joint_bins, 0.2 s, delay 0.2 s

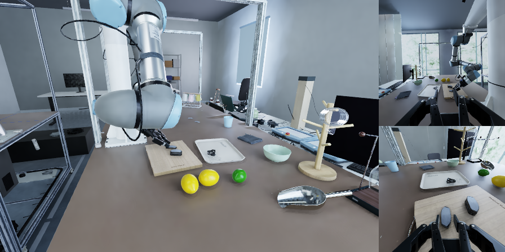R joints -12 -84 117 -113 39 134, 226 -292 44, 73 -24 -64, -31 -95 0, 42. L joints -34 -108 -80 -224 -113 -24, 349 178 279, -1 -100 0, -100 1 0, 46. Camera 49 -1247 464, 29 91 -31, 95 -31 0

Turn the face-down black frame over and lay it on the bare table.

142 123 133 150 161 106 120 128 128 128 128 128 128 134
